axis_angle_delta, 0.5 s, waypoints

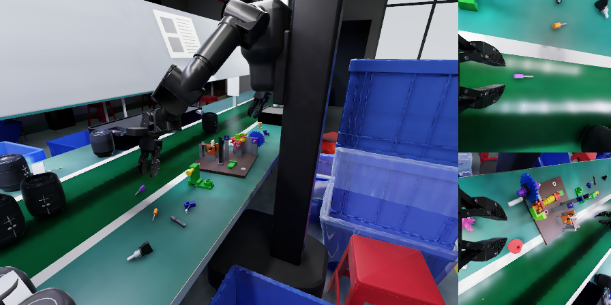R 145 -310 191, 23 52 -82, 91 -42 -1, 36. L 367 376 58, -3 33 -95, 100 8 0, 39. Camera -341 1039 533, 40 -83 -38, -90 -43 0

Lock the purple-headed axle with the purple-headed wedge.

right position: 0.0 0.0 0.0; rotation: 0.25 -0.17 -0.95 0.1; gripper: 3.7
left position: -0.2 4.0 -3.0; rotation: 0.60 -0.27 0.75 0.4; gripper: 4.0
